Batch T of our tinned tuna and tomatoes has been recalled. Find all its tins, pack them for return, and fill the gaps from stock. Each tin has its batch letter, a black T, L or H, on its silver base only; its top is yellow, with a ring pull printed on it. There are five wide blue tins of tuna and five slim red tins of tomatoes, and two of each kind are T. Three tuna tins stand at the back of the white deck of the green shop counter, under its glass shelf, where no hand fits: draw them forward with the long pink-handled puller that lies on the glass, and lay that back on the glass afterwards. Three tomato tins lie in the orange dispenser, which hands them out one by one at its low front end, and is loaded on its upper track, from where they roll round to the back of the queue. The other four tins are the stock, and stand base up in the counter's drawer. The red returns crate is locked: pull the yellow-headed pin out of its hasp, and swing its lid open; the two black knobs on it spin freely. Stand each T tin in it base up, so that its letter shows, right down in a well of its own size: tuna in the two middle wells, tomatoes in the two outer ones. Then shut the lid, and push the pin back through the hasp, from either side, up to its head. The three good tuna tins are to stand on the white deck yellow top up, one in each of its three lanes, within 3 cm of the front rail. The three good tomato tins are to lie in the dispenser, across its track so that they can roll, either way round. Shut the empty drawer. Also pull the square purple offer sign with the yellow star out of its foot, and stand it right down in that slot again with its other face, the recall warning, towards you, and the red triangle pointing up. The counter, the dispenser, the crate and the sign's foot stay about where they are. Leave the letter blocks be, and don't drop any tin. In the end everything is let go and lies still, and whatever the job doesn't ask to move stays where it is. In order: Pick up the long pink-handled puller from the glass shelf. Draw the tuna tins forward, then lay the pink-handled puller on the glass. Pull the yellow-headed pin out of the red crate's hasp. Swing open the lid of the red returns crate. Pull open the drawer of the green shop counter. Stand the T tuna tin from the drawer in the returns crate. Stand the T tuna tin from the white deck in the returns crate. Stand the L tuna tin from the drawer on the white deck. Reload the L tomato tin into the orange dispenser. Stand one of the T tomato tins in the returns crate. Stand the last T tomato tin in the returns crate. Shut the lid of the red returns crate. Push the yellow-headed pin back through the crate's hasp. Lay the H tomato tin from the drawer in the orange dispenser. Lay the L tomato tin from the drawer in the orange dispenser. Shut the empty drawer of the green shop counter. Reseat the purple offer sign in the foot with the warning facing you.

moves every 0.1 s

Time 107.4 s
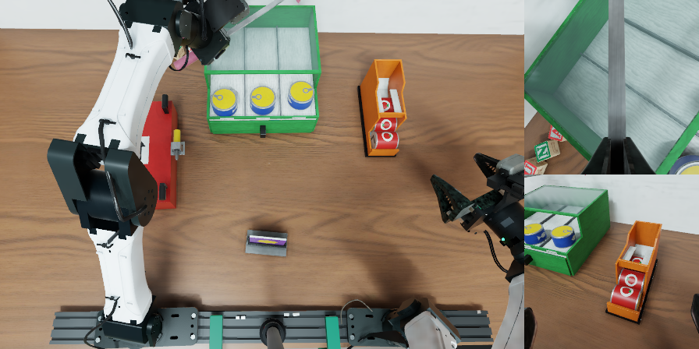C572 R588638296458528587590499544094 L484647370536577552560524424010

L523508524503506503491
L519510522503506503491
L513513515501503499491
L511517510499502495491
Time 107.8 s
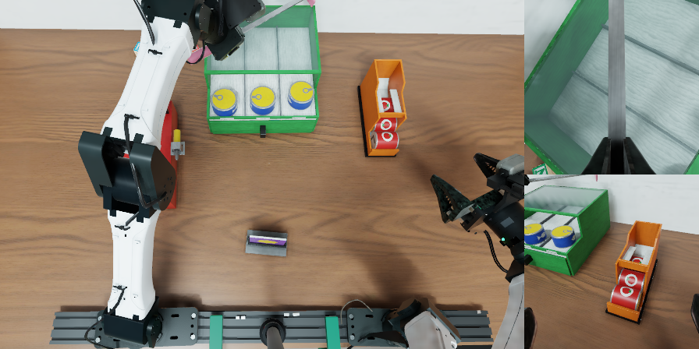C572 R588638296458528587590499544094 L491649374536578551555526421010

L508515507498501495491
L507517504496501495491
L506517504496501496491
L506515504497501496491
